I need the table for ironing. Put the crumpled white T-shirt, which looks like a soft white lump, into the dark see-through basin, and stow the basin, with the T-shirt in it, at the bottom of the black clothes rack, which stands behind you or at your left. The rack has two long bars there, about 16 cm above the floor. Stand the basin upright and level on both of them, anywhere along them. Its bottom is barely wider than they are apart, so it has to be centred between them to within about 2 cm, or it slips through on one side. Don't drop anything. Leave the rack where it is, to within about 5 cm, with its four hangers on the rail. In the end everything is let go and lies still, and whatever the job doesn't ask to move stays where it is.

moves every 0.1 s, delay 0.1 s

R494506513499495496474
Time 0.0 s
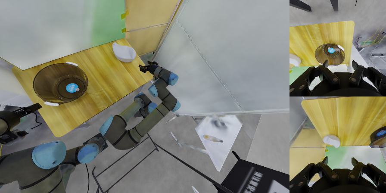C568 R536644367453555569418500443087 L387643264475588541416502446087

R489511525498489492474
R479521544495481486476
R476525554495478482491
R472527561494475480500
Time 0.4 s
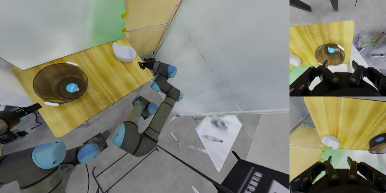C568 R530650380450566557431509428062 L387643264475588541416502446087

R473527561495475480500
R473526560494474480500
R473527561495474479500
R474527561494474479500
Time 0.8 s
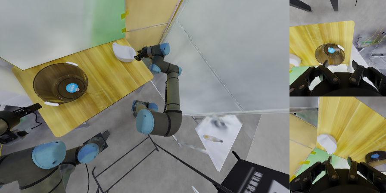C568 R521660402454581536461518410062 L387643264475588541416502446087

R474527561495475479500
R473527561494475480500
R473527560494475480500
R473529562494474480500
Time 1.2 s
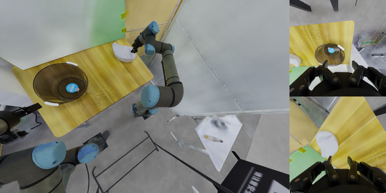C568 R512669424469593517496516401062 L387643264475588541416502446087

R473531563494474480500
R474535563495476481500
R474536561495478482500
R476541556496482486500
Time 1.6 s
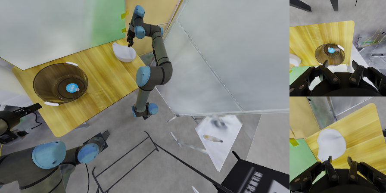C568 R503681447489599504529507404062 L387643264475588541416502446087

R477542552496485488500
R481549544498492493500
R482552540499496496500
R487547530
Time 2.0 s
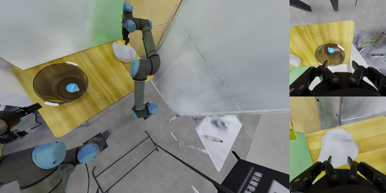C568 R495697464500600500541500409062 L387643264475588541416502446087

R489537525
R494520512
R497510506
hold
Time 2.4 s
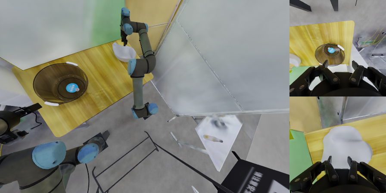C568 R493706470500600500541500409062 L387643264475588541416502446087

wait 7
R500514498500497500500
R501529496500494500500
R501541496500494500500
R501538498500496501500
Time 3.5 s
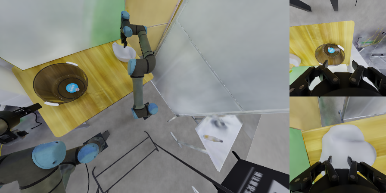C568 R493716470500600499546499411062 L387643264475588541416502446087

R500530499
R500526498
R501519499500501500460
R501517499500501500460
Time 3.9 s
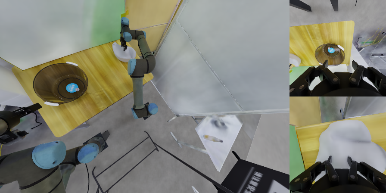C568 R493725469499600500547500412060 L387643264475588541416502446087

R501510500500500500460
R501505500500500500460
R501502499500500500469
R501501499500500500473
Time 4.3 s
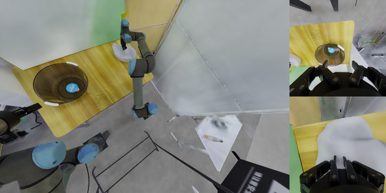C568 R493727470499600500547500412027 L387643264475588541416502446087

R501501499500500500473
R501500499500500500473
hold
hold
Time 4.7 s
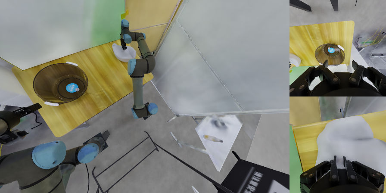C568 R493728469499600500547501412026 L387643264475588541416502446087

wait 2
R500488499
R500475499
R500458497
R499447495
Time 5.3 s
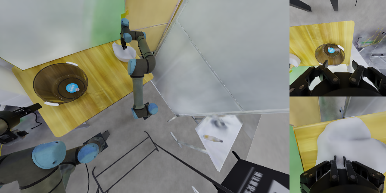C568 R493721469499600500547500412026 L387643264475588541416502446087

R497441486501502500490
R496438479502503500490
R490441467502504501490
R485446459502504501490
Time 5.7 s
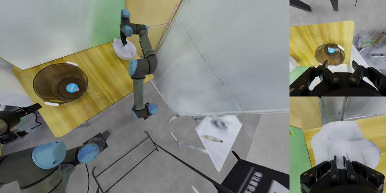C568 R492701462499600501544501410025 L387643264475588541416502446087

R473454452501504501490
R466458451501504501490
R458465448501504501490
R454467446501505502490
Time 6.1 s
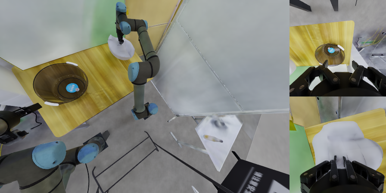C568 R480686445498600502539503408025 L387643264475588541416502446087

R450469445501505501490
R449471446500504501490
R448473446500504501490
R448474446501504502490
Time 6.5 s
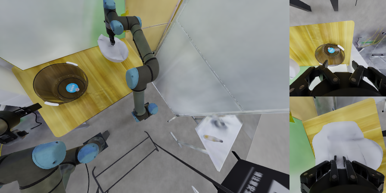C568 R462676426497600503534503406025 L387643264475588541416502446087

R448476445501505503490
R448478445501504503490
R447481444500504503490
R446482444500504503490
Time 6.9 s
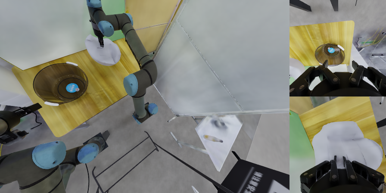C568 R443669406494600504529505404025 L387643264475588541416502446087

R446484443500505503490
R447487443500505503490
R446491443500505504490
R446494444500505504490
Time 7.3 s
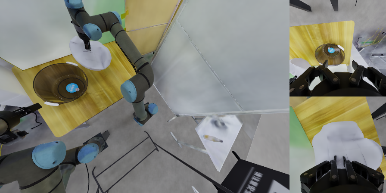C568 R423665386491600504522506403025 L387643264475588541416502446087

R445495443500505505490
R446496443500505504490
R446498443500505505490
R445499443500505505490
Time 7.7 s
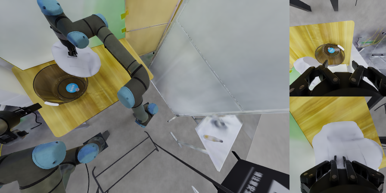C568 R403663365486599505516507401025 L387643264475588541416502446087

R445500443500505505490
R445500443499505505490
R450500448500504505490
R454500452500504505490
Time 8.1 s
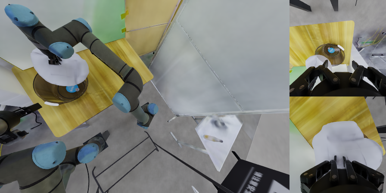C568 R384664345480598505509507401025 L387643264475588541416502446087

R466499463500503503490
R474499472500503502490
R488499487
R494500494
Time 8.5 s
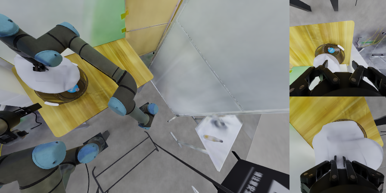C568 R373663334477597506505508400025 L387643264475588541416502446087

hold
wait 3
R499514501499499499490
R497528501499499497490
R495547502498500495490
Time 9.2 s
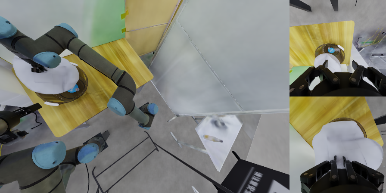C568 R373667334478597505506507400025 L387643264475588541416502446087

R494555503498500494490
R494560502498500494490
R495559502499499495490
R497555501499500496490
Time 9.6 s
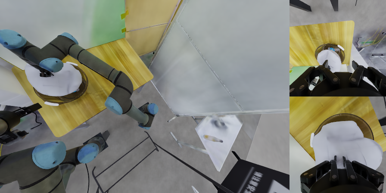C568 R371687335485599503506504400024 L387643264475588541416502446087

R498553500499500496490
R499551499499500496490
R500552499499500496490
R501543499
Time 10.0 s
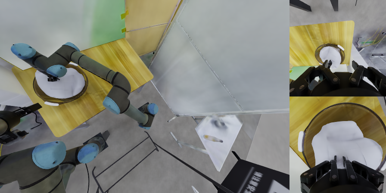C568 R370706335490599502507503400024 L387643264475588541416502446087

R501536499
R500528499500500499490
R500526499
R500522499500500498538
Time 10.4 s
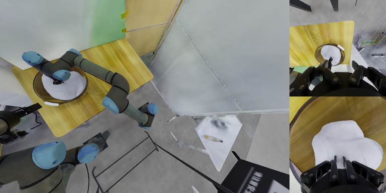C568 R371717335492600502507502400024 L387643264475588541416502446087

R500521500499500498538
R500514500499500499538
R500506500500500500528
R501500500500500500516
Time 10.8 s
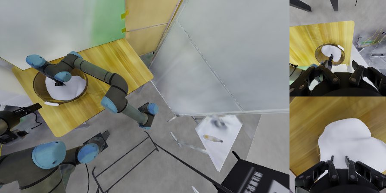C568 R371723335493600501507501400058 L387643264475588541416502446087

R500497500
R500497499
hold
hold
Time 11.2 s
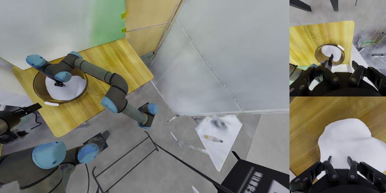C568 R371723335493600501507502400062 L387643264475588541416502446087

hold
hold
R502485500501500501500 L503511505497509503462
R503470499 L506522510495517507462
R506448498501500502500 L509535515492526510464
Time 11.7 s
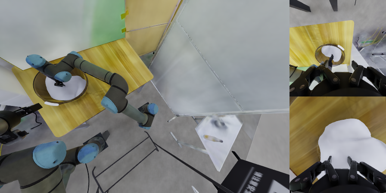C568 R371718335492600502507502400062 L387646266476588541411497454068

R507437498501500503500 L510538516492529511482
R512429500501500504500 L510540517491531512500
R515430503501500504500 L511540517491531512500
R527435507500500505500 L510540517490530512500
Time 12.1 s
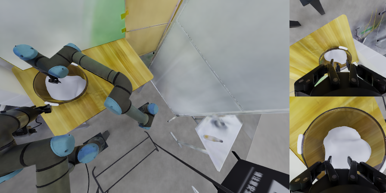C568 R375695335489599503507503400062 L391660272478589540402480490050

R536439511500500506500 L510540517490531512500
R552451518499500506500 L510540518490531512500
R560458522499500507500 L511541517491531512500
R568472526499500507500 L511541517491530511500
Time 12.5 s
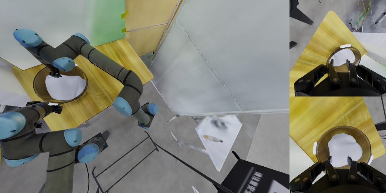C568 R392676340481598502507503400062 L395674278479590538411467530050

R570477527499500507500 L511541517491531511500
R571481528498500507500 L510540518490531512500
R572481528498500507500 L510540517490531512500
R570482527498500507500 L509535515492527511500
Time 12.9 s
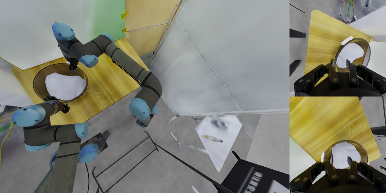C568 R417668349472596500506502400062 L399689284480592535435461565050

R569483527498500506500 L508531513493524509500
R554486522498500505500 L505518507496513505500
R542490516499500504500 L502509503498506502500
R520495508
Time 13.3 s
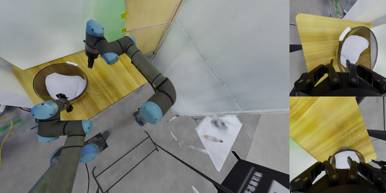C568 R438663357466594498507500400062 L401696287480592533452461579050

R509498504
hold
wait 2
L498512504
L495524508
